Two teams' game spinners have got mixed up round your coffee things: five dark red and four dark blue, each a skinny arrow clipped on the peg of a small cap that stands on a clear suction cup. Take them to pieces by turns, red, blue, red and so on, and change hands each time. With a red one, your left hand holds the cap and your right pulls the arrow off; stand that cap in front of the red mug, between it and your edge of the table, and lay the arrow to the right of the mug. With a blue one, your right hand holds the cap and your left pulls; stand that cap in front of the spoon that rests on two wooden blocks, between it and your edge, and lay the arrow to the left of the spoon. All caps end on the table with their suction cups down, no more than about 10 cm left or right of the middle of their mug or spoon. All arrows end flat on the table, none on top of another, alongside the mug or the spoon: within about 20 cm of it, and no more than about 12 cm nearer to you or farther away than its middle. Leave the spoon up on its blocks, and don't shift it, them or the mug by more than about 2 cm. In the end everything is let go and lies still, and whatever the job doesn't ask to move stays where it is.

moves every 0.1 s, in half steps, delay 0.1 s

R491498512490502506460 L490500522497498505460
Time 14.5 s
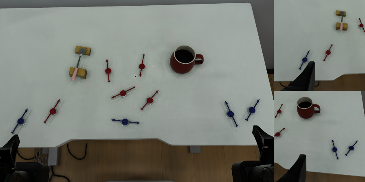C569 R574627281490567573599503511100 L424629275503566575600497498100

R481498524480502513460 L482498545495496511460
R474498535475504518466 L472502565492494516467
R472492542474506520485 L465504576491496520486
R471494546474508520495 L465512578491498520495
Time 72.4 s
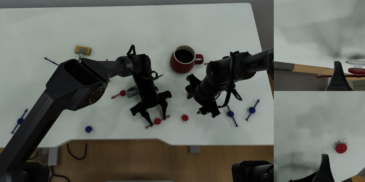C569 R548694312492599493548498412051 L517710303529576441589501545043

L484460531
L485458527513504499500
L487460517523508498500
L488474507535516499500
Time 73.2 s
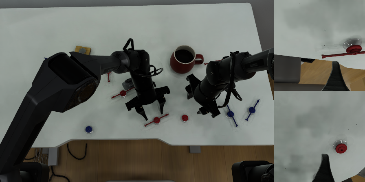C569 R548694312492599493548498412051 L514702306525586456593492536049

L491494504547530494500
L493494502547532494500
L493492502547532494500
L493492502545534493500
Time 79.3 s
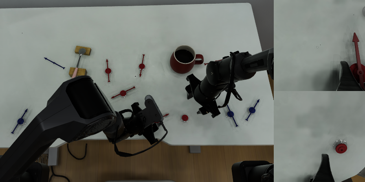C569 R548694312492599493548498412051 L518710303561574530544500410022

L498500501500500500490
R492492481497502503500 L500478500500500500491
R487484463497506505500 L501456498500500500491
R484478444494510509500 L519448484500504500490
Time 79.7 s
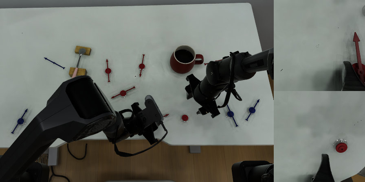C569 R547693312491599493547498412051 L519709303561574530543500410022

R484474436494512509500 L535450470500508500490
R489482454496508507500 L529468470500506500490
R490488460496508507500 L530482471501504498490
R489492464496508507500 L535488476501502498490
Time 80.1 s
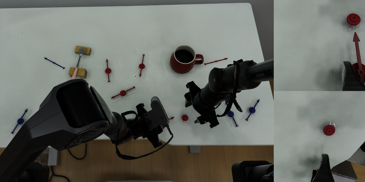C569 R544690303486599491542497409051 L523704298561575526539501408022

R489494462496508507500 L539488479
R492496467497508505500 L532490482
R495504478 L523498485501500498490
R498510485 L518502488
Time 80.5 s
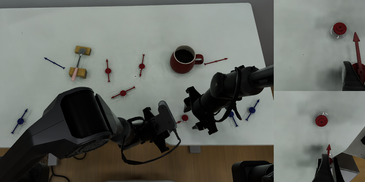C569 R542689299482598490538497408051 L528703295562574526538500407022

R499512489 L515504490500502500490
R502516486 L515504490
R502518484 L515504490
R502518484498500499500 L514506487
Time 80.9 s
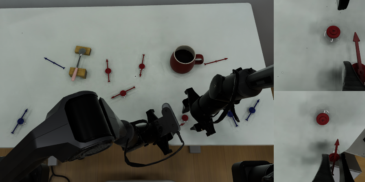C569 R541690299481598491538499407051 L530704293563574525537500407022

R504514486 L511506490500500500490
R504510486 L508504494
R506506487 L504500499
R506506487
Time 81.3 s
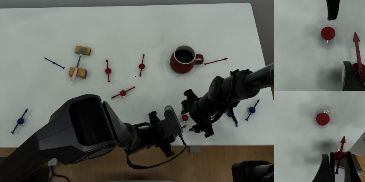C569 R541692298480598491537499407051 L532705292563574524536500407022

R507504487
R507504489
R504504491
R503502495
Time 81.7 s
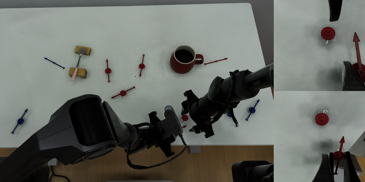C569 R541692298481598491537499407051 L532705292563574524536500407022

R503502497
hold
hold
hold
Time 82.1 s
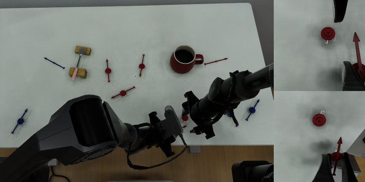C569 R541693297481598490538498407051 L532705292563574525537500407022

R492524498499500502477
R489544495499500502477
R488540497499498502488
R489536501
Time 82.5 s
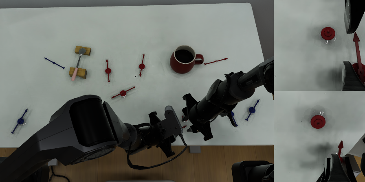C569 R541697296481598489538497407030 L532705292563574525537500407022

R491534502
R491528504
R489522510
R489518511
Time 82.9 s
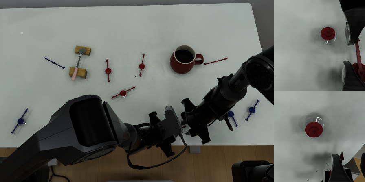C569 R541703294481598488538496407029 L532705292563574525537500407022

R491512512
R491506510
R493500513
R493498513
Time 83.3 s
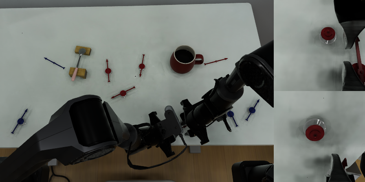C569 R540705294481598489538496407029 L532705292563574525537500407022

R493498511
R493498511
R494500507502500501471
R497500505502500501471
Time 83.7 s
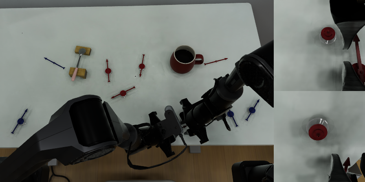C569 R540705295481598489538497408022 L532705292563574525537500407022

R497500503502500501485
R500500500500500500493
R501492498500500500493
R501486498500502500493
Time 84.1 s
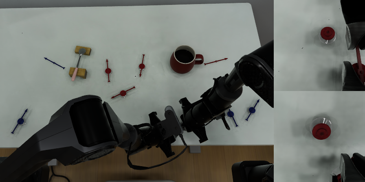C569 R539705296481598490538498408008 L532705292563574525537500407022

R501478498
R498472499
R496476501
R497486497
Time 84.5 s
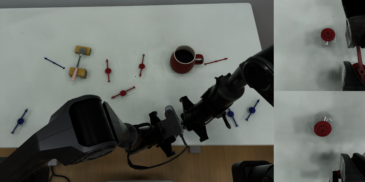C569 R539702297481598491538499407008 L532704292563574525537500407022

R500492494
R500494494
R498494493
R498496493
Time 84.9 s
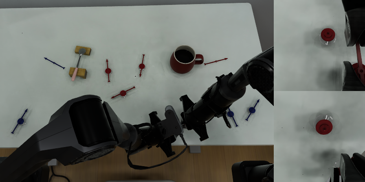C569 R539701297481598492538499407008 L532704292563574525537500407022

R500496494
R500498494
R501498496
R501500498
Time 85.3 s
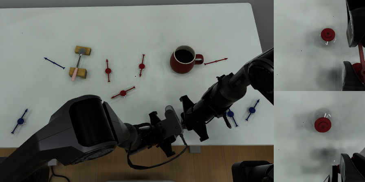C569 R539701297481598491538499408008 L532704292563574525537500407022

hold
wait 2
R524496511 L498512499
R549490519 L498524499
R566488532 L500528500
